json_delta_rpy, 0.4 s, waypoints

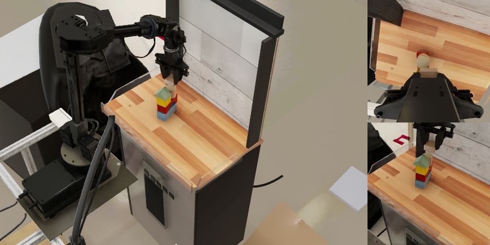R 305 30 144, 2 1 -100, 25 -97 -1, 29. Camera -314 -683 980, 46 50 -73, 73 -68 0

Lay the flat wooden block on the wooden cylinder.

{"arm": {"position": {"x": 4.6, "y": 16.1, "z": -25.5}, "rotation": {"roll": -0.7, "pitch": 0.5, "yaw": 2.0}, "grip": 0.33}}
